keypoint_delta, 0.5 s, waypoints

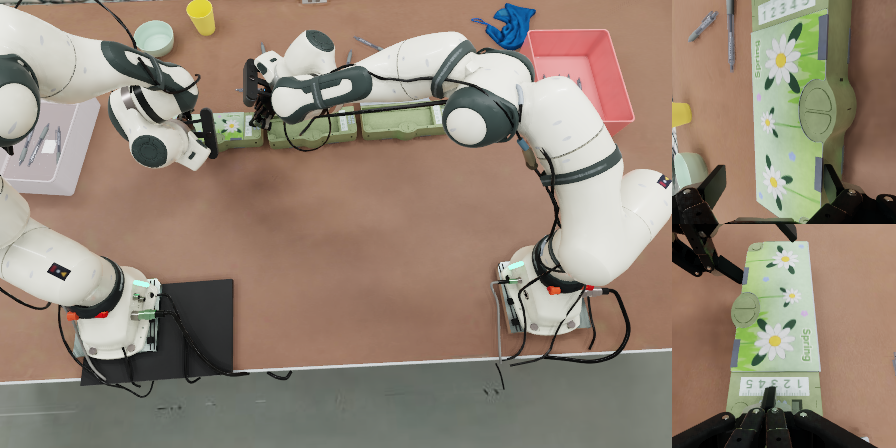R -232 1045 697, -56 82 -4, -7 0 100, 0. L -396 1035 678, -5 76 65, 5 66 -75, 88. Camera 1105, 0 94 35, 100 0 0

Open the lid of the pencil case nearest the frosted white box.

R505522495507505501508506501 L499490512503504490503503501
